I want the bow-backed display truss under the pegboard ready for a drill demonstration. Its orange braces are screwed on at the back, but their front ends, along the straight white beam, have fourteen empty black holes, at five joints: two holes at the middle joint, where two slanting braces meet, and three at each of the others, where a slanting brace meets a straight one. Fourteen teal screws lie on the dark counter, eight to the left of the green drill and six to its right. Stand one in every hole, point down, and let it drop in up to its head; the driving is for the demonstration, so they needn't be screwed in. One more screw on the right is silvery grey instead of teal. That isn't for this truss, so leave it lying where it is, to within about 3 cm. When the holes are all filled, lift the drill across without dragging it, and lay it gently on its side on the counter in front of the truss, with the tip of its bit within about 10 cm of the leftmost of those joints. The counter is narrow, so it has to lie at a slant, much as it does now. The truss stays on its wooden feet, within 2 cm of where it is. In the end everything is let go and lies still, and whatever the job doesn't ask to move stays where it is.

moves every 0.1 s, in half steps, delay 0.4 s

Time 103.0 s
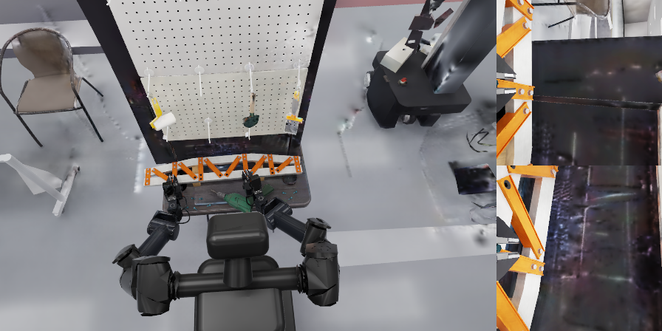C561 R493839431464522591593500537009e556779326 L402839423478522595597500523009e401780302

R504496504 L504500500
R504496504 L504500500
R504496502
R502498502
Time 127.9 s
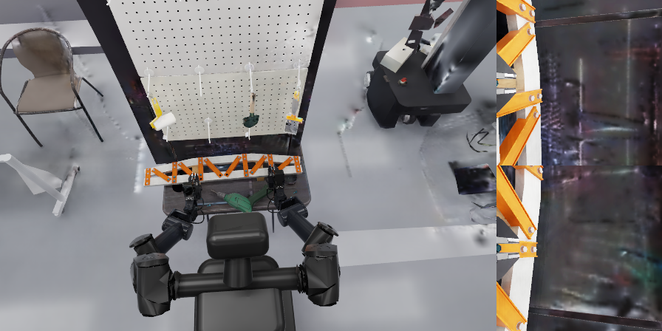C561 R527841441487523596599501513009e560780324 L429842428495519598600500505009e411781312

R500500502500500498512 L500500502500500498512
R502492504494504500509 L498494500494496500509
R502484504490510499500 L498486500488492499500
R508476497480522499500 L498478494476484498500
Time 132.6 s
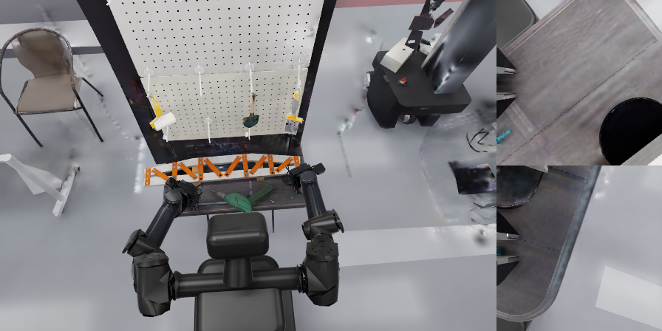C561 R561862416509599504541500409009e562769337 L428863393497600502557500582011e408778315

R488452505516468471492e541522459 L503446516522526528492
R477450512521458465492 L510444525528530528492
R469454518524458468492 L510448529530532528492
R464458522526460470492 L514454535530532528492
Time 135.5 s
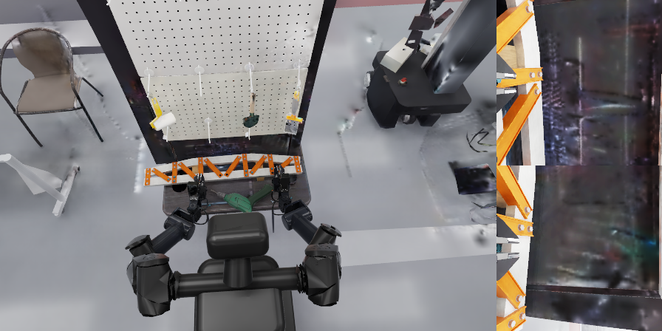C561 R535839439492517598600500509009e563780323 L437840426501522598600500499009e407780310

hold
R500506500498500502492 L498504500498498498492
R500512500496500504492 L496510498496496494492
R500514500 L498512498
R500514500 L502514498
R500510500 L504510500
R502506500 L504508500
R502504500 L502506500
R500502502 L502504500
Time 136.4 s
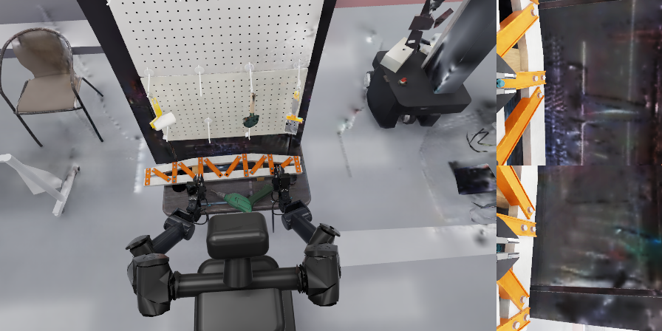C561 R534841439491519598600501509009e561780323 L436841426500523597600497500009e408781310

R500502502500500500514 L502502500500500500514
R500502500500500500512 L502502500500500500512
R500496500494504500509 L502496500494506502509
R502490500490508499500 L504488500490512501500
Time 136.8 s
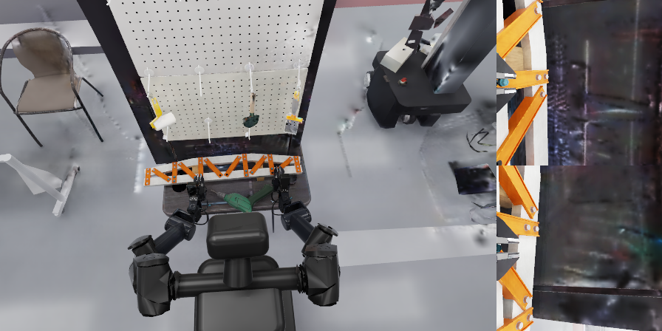C561 R535842439491519598600501509009e560780324 L436842426500523597600497500009e409781310

R501484490478516500500 L498476500482526503500
R502490478466526500500 L498476496472536504500
R500486472464526503500 L492474495467542510500
R504492470463528507500 L494478494467544512500
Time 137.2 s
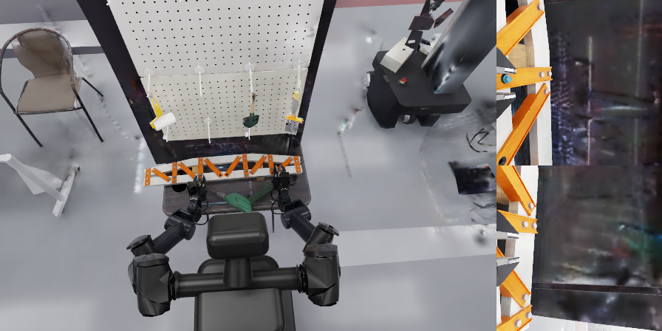C561 R536840441495522598600501505019e564779323 L437842426504527596600497496020e405778310

R516498467463530507500 L495484492469544516500
R516502467463532509500 L497492488471544518500
R522504468465532512500 L499498486471544520500
R523508464467532514500 L499504486472544522500
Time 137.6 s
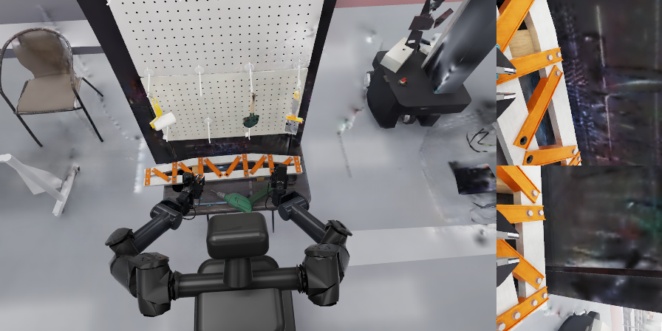C561 R538839435515548587598501482019e573777323 L438841423530551581594497467020e392768313

R525518460467532518500 L499510486474544526500e519472547
R525524458467534520500 L505516482476544528500
R527532454467534520500 L512520479478544528500
R528538452466534522500 L508526476480546531500
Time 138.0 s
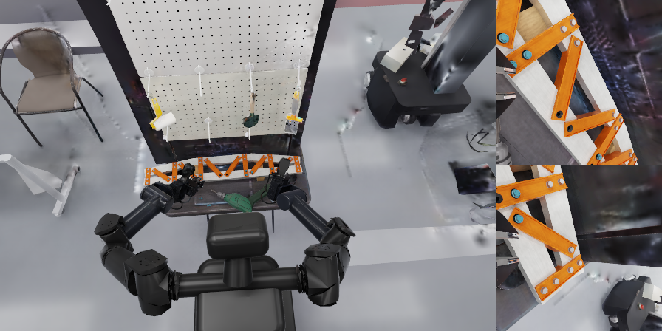C561 R543841427529571565591500459019e573776324 L438842418544573553579498438020e388759321

R530544450468534526500 L508528478482546533500
R530546450470534526500 L506530478483546535500
R527548454470534528500 L508530478487546535500
R521546457472534530500 L506530478491546537500
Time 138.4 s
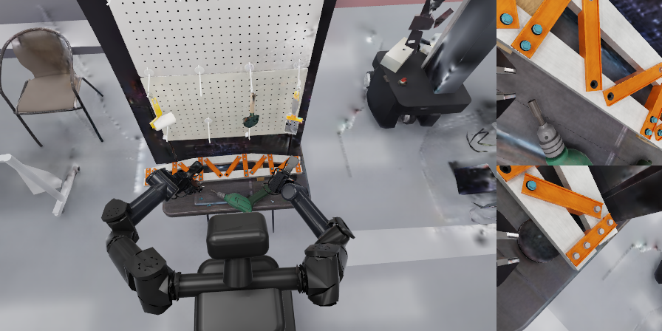C561 R548845419529588538579501438019e572776325 L439848412539589524554499416020e395754331

R518538467476532526500 L507526482494542534500
R512530477480528525500 L507522486496536530500
R507518488489520517500 L503514492499524520500
R506510496493512510500 L504508494499516512500
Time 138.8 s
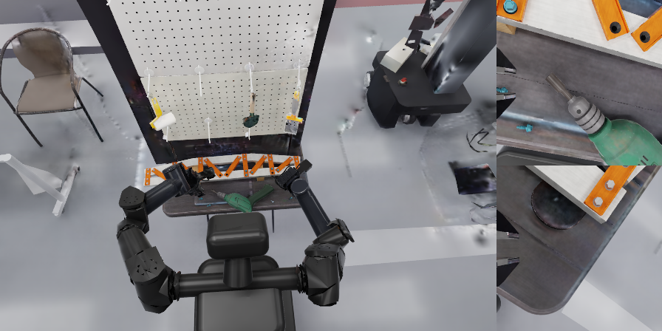C561 R552853410515598513561501421019e570776326 L439855406519598505523500403020e404752338

R500506498496506506500 L500502500500508506500
hold
hold
hold
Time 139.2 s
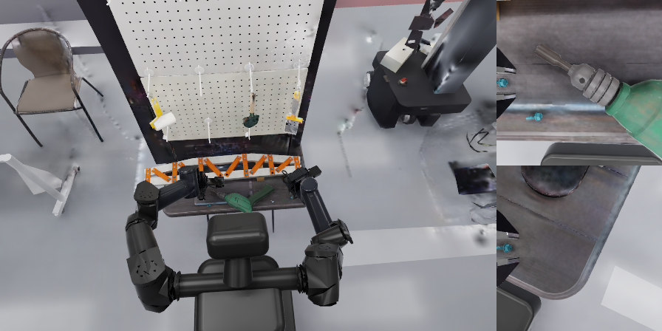C561 R554857407504600502549500413019e569776327 L440858404504600501505500400020e411751342

hold
hold
hold
hold
R500510500 L500510498
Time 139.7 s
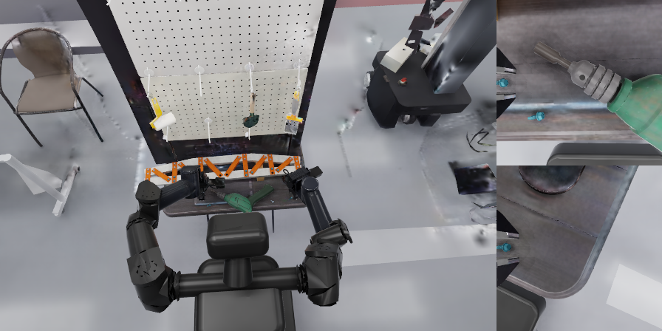C561 R554857407503600501548500412019e569775328 L440858404504600500503500400020e412752342

R500518500 L498520496
R502520498 L498524494
R500518498 L500520496
R500516498 L502516498
R500514500 L502516500
R502508500 L500512500
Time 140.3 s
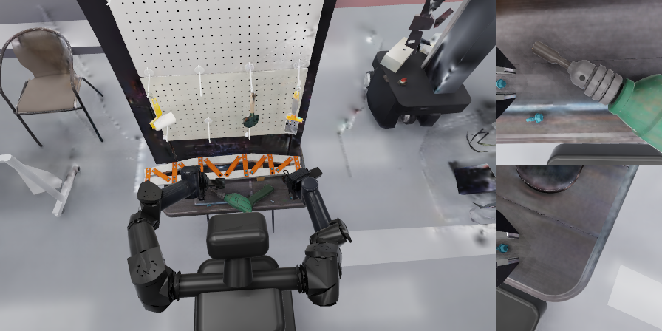C561 R554860407502600502548500412019e568775328 L440860404504600500503500400020e413753342

L500506498
hold
R500502500
R500502500500498498480 L500502498500500500481
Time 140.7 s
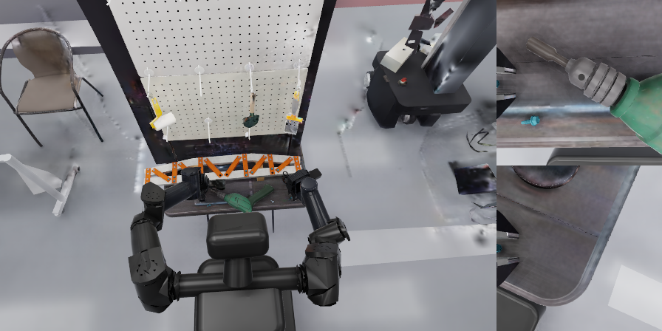C561 R554862407502600501548500412019e567774329 L440863404504600500503500400020e415754342

R500500500500498500480e510496501 L500502498500500500481
R500488500504494494490e519498493 L500490500500494496490
R504476502507490488492 L502478502501488490492
R490464503511478481492 L507456515504476476492
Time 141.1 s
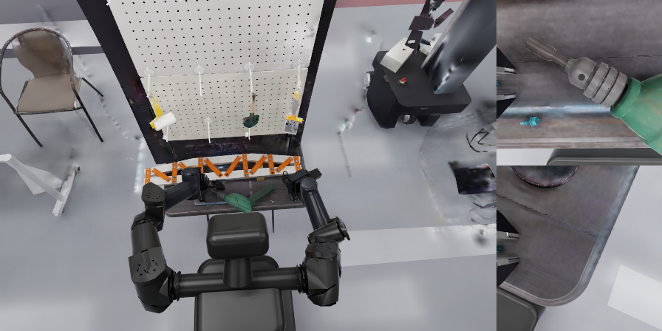C561 R554863407503600502548500412011e568774330 L440863404504600500503500400011e415754341

R486454505518468471492 L510438523507464464492
R471450516524462470492 L518434533511458461492
R467454520526460470492 L523440538513456459492
R460460523528458472492 L535450537515456459492
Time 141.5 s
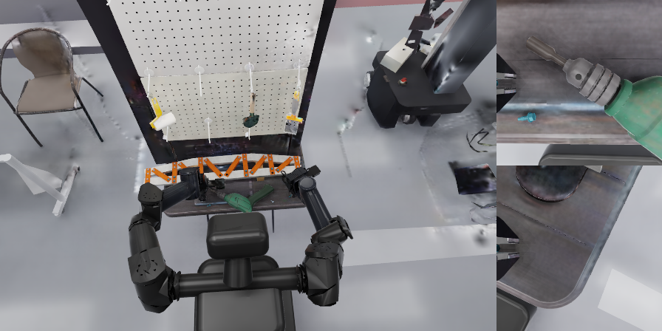C561 R554856410511599508555500417009e570774328 L442859404512599501512500401009e410753340

R456466527530458474492 L535456539517456461492
R452472531532460476492 L541462539521458461492e479542456
R451474535534460478492 L543466541525458464492e489552453
R453476539537460483492 L548478535525456464492
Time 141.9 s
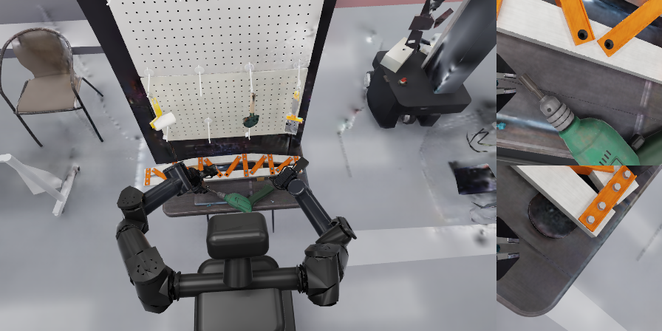C561 R549844417528590534576501435009e573775325 L448846412538591519542501409009e400753335

R453480539537460485492 L548486533527456466492
R458492533537460487492 L548494531530458470492
R460498531539460489492 L550500526532458472492
R470512524539462491492 L543512519532458474492
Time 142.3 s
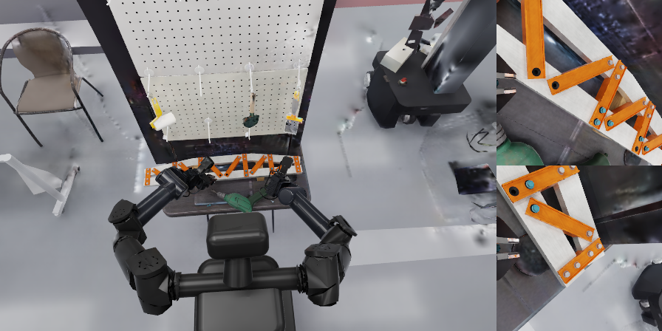C561 R540838425527571565592501461009e575775325 L457838423549572549569502428009e398761327

R475524516538462495492 L537522515534458476492
R484534503532466498492 L528528506531464482492
R492540493526470500492 L524530498527468488492
R501534490518480499492 L512522497519476491492
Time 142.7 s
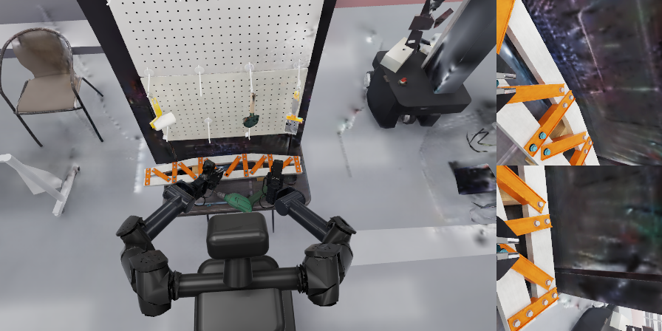C561 R531833435509544589599501490009e574776324 L465835431540546579589502454009e406773320

R505530488510490499492 L510518497508486495492
R503520490 L500508500504492498492
R503518490
R501514490
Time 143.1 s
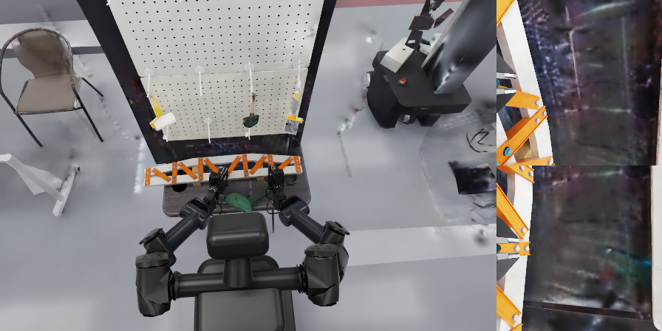C561 R527836437488523597599500512009e570778322 L470839432524523594597501475009e421781316

R501512490
R501512490
R501512490
R502508494
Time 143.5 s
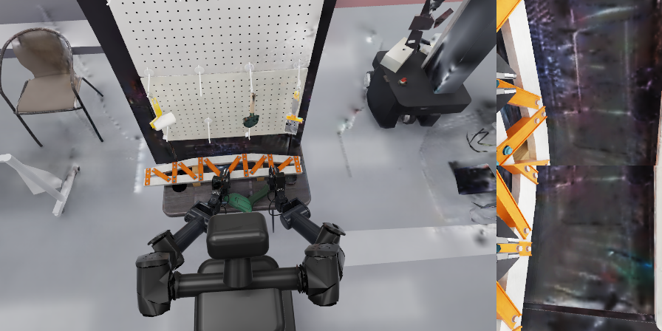C561 R527837437487520597599500514009e567779322 L470840432521522595598500478009e427783316

R502506496
R502504498
hold
hold
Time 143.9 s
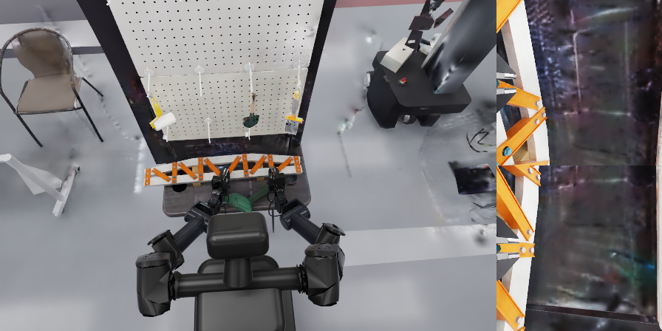C561 R527838436486521597599500514009e567779322 L470840432521522595598500479009e427783316

hold
R498502496498500502492 L500506498
R498504494498502506492 L500512498
R500506496 L502514498
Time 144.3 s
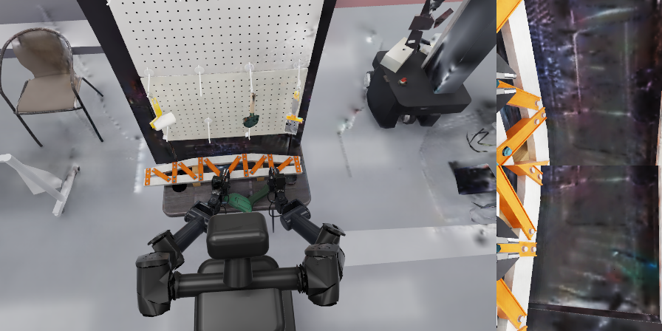C561 R528839436486521597599500514009e567780322 L470840432521522595598500479009e427783316

R500506498 L502512500
R502508500 L502508502
R500510502 L502504502
R500508502
R500504502 L500500502
